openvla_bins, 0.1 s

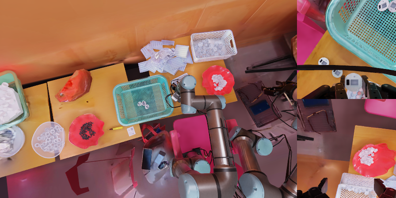R 691 -79 960, -16 -30 94, -94 33 -5, 87. L 201 -38 1141, 0 15 99, -75 -65 10, 35. Camera 1249, 0 -16 -99

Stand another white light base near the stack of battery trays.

128 128 128 128 128 128 255 139 131 144 129 132 151 1
